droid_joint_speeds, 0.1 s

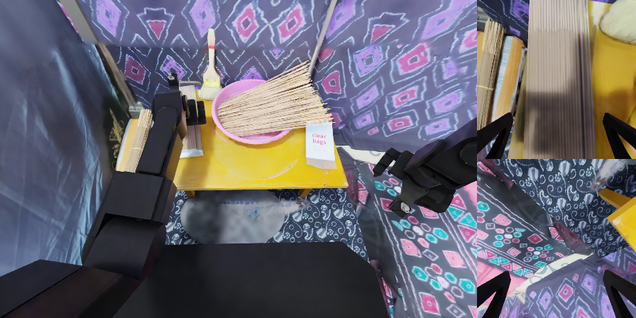R joints -40 64 66 -111 27 77 10, 413 -365 326, 13 -12 -98, 70 71 0, 99. L joints 26 -2 -10 71 3 17 -67, 665 191 291, 50 8 -86, 14 -99 -1, 99. Torso joints 300. Base. Camera 218 26 805, 50 -1 -86, -2 -100 0

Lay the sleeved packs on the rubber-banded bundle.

[0.00, 0.00, 0.00, 0.00, 0.00, 0.00, 0.00, 0.00, 0.01, 0.00, 0.01, -0.07, 0.01, 0.00, 0.09, 0.01, 0.000, 0.000, 0.000, 0.00]
